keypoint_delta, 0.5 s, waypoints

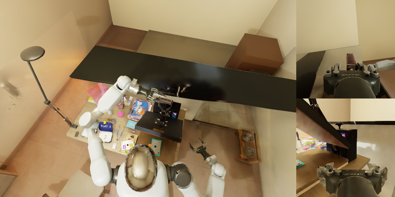R 423 1266 415, -39 26 88, 91 1 41, 102. L 116 818 555, 94 17 -31, -33 13 -93, 52. Camera 1455, 1 83 56, 100 -1 0

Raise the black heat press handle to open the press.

L490501503501500504498501496
